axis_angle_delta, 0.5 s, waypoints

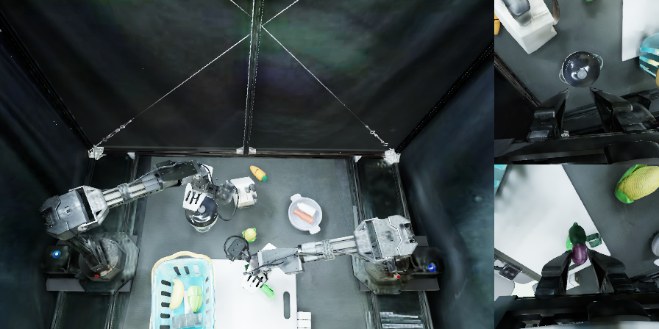R -48 -48 80, 0 -2 -100, 82 -58 1, 31. L 186 160 148, 0 0 -100, -96 30 0, 40. Camera -217 43 1210, 45 -4 -89, 0 -100 4

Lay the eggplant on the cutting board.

right position: -5.5 2.8 -4.4; rotation: 0.00 0.03 -1.00 7.5; gripper: 2.4
left position: 0.0 0.0 0.0; gripper: 4.1
